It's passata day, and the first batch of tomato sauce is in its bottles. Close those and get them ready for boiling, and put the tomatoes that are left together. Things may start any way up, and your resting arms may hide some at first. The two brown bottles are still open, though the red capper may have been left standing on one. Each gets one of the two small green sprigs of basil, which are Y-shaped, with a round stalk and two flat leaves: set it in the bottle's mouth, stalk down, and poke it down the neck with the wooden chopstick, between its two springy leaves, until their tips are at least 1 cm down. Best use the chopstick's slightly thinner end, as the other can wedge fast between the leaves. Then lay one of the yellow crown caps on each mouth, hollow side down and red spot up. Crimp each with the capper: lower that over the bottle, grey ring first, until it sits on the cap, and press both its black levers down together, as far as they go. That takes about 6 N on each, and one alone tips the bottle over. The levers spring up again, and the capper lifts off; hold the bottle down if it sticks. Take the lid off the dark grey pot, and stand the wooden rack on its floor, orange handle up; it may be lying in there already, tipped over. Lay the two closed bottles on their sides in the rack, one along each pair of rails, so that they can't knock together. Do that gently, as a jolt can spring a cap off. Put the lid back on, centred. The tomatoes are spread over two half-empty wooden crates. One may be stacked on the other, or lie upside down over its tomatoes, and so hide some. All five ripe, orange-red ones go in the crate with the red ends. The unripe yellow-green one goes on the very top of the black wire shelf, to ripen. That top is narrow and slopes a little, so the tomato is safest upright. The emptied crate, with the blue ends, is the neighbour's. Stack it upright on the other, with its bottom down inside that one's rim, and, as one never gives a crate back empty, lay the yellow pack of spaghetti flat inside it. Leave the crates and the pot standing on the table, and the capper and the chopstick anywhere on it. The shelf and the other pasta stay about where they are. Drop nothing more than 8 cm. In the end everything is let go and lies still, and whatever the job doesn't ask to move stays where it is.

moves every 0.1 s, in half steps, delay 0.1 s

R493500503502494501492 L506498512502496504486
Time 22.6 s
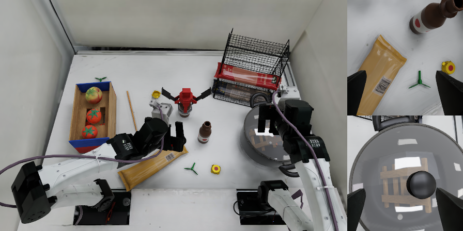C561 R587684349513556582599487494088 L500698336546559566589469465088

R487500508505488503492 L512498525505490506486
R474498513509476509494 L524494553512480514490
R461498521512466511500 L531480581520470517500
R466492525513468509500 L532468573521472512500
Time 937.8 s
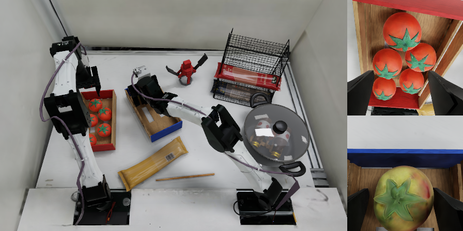C561 R461724404455546576587502550079 L412707389494599509596503526069

hold
R502502504
R504500505
R505500506
R505498506
R505498503500500500495
R502498501500500500495
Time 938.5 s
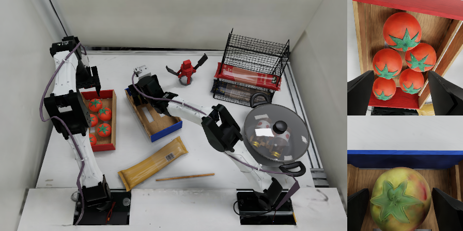C561 R462724405455546576587502550078 L412707389494599509596503526069

R500500500500500500490
R500498500500500500490
R500498500500500500490
R501498498500500500490
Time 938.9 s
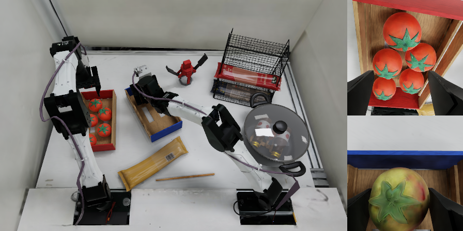C561 R462724405455546576587502550067 L412707389494599509596503526069

R501500498500500500490
R501498498500500500490
R500498500500500500490
R500498500500500500505
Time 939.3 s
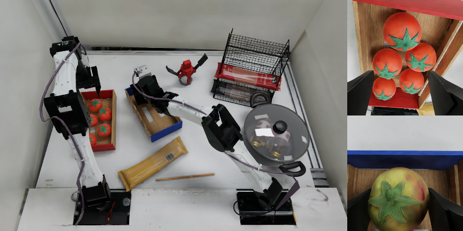C561 R462724405455546576587502550064 L412707389494599509596503526069

hold
R501494498
R501490498
R501472498
R501454498
R501424498
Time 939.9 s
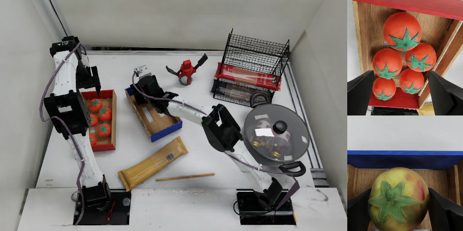C561 R462724405455546576587502550064 L412707389494599509596503526069

R501396498
R502376497
R505366493
R509380491
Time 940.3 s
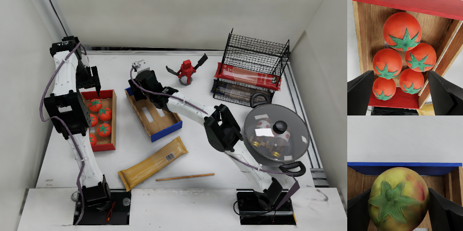C561 R461715406455546576587502550064 L412707389494599509596503526069

R511394488
R514426488
R515452486
R514460488
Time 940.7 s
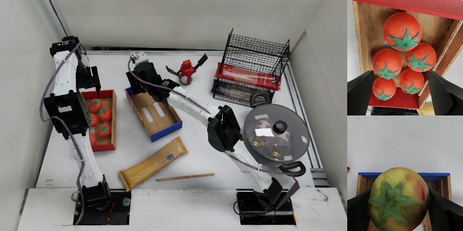C561 R461706406455546577587502550064 L412707389494599509596503526069

R510456490
R507454493
R507452493
R506450495
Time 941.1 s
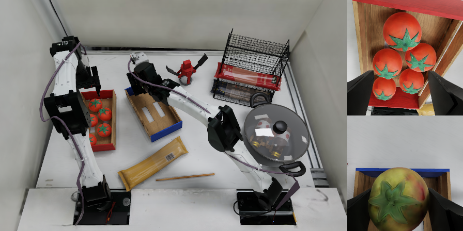C561 R462707405456548576587501550064 L412707389494599509596503526069

R505450493
R505450493
R505450493
R505450493
R505450493
R505450493
R505450493
R505450496
R502448497504500505500
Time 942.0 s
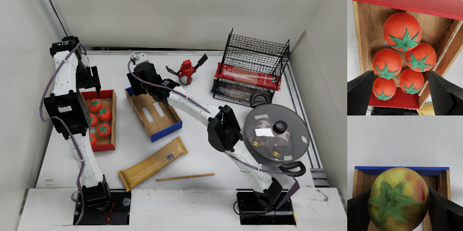C561 R462707405456549575587501550064 L412707389494599509596503526069

R501452498505500506500
R500466500
R501478498
R500488497
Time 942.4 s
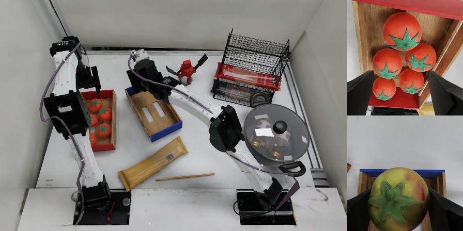C561 R462702405455547576587502550064 L412707389494599509596503526069

R501492498
R501492498
R501490498
R501492498
R501492498
R517486497502502501500
R533480494502504501500
R558470490502508501500
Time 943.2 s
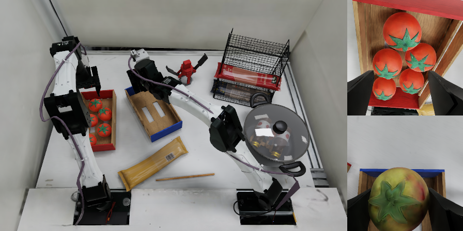C561 R463702404455548576587501550064 L412707389494599509596503526069

R575458494504512505500
R582452498505514506500
R585450501507516507500
R583458500507516507500
